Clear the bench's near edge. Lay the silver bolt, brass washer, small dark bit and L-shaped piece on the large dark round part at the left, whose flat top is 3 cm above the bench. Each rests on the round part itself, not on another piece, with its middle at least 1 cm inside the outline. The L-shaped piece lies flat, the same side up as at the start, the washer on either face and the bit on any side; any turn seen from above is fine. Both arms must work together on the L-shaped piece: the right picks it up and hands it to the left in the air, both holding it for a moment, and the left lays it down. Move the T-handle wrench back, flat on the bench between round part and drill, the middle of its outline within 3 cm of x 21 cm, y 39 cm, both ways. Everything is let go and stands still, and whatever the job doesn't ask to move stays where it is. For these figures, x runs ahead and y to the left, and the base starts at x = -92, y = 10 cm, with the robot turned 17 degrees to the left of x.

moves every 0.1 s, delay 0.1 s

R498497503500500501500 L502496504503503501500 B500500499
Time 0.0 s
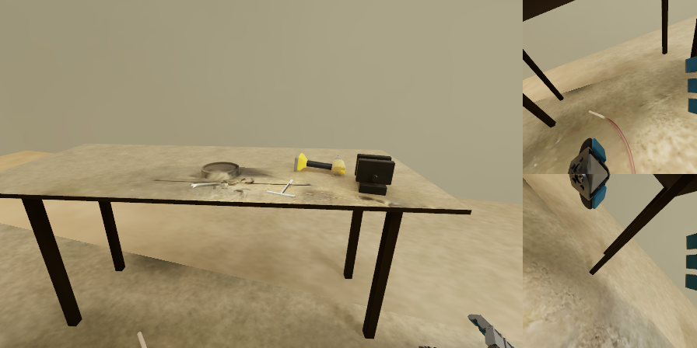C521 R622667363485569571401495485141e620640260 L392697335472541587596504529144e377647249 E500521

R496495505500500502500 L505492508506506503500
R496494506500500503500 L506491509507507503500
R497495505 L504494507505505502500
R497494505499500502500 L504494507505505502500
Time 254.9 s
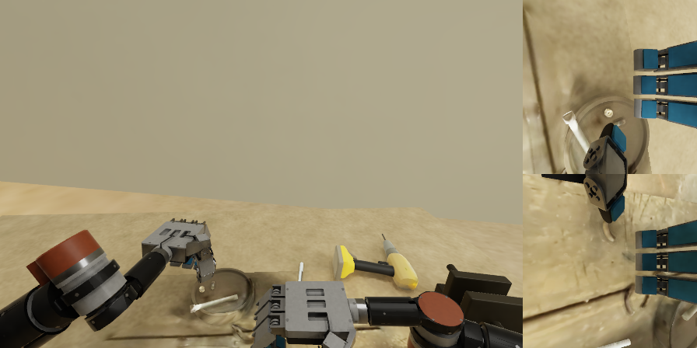C521 R515630332502600502578500438030e631607303 L460617383500600497460502591022e383597310 E500521

R506501499499498498500e502497501
R502500500e500498501
hold
hold
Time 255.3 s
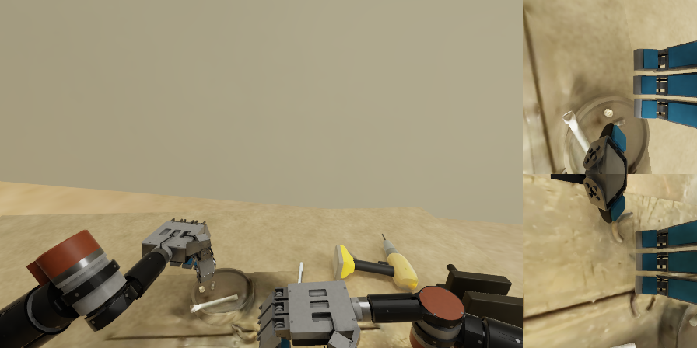C521 R518631331504600501580497440030e632606303 L460617383500600497460502591022e383597310 E500521

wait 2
R500501501500499500500
R500503501500497500500
R499503500500497500500
R499503500500497500500
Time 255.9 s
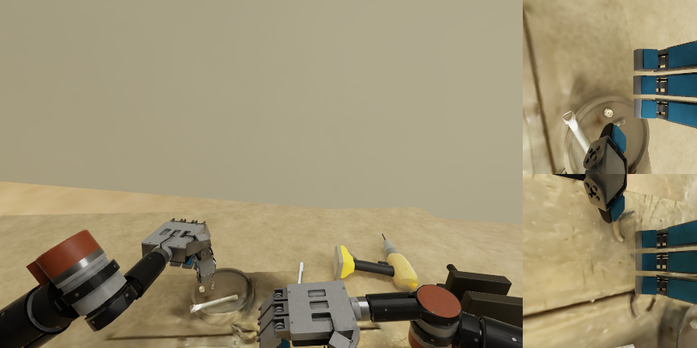C521 R518632331504600502581497442030e631606303 L460617383500600497460502591022e383597310 E500521

R500503500500497500500
R500503500500497500500e492506498
R500502501e491507498
R499502501500498500500
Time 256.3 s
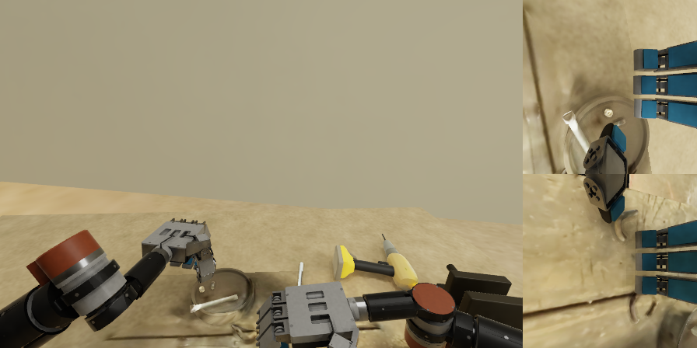C521 R518633331504600502584497445030e629607303 L460617383500600497460502591022e383597310 E500521

R499502500500497500500
R499502500
R500502500500498500500
R500502500500497500500
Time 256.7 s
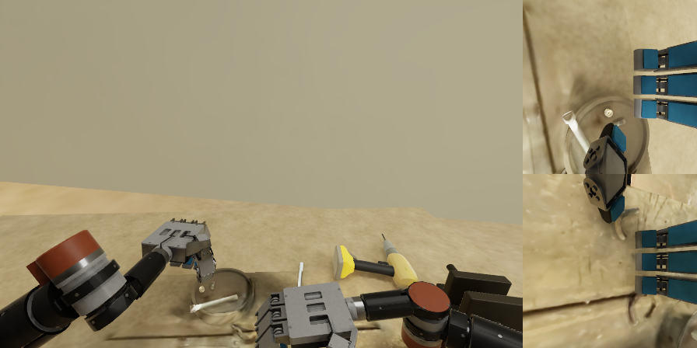C521 R517634332504600502585497448030e627608303 L460617383500600497460502591022e383597310 E500521

R500502501
R500502500500499500494e493506497
R500502500500499500494e494507497
R499502500
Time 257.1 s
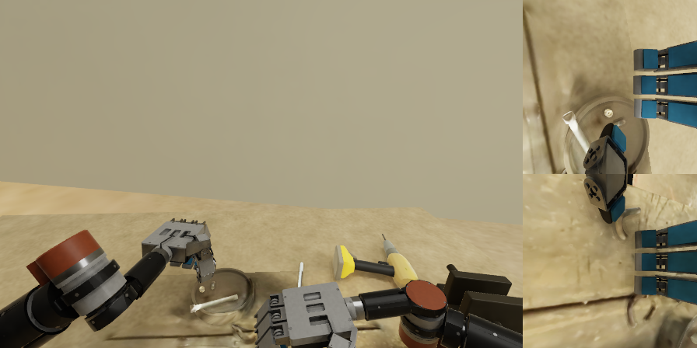C521 R517635332504600502587497450024e625609303 L460617383500600497460502591022e383597310 E500521

R500501500
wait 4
R500501500
R499501500
hold
hold
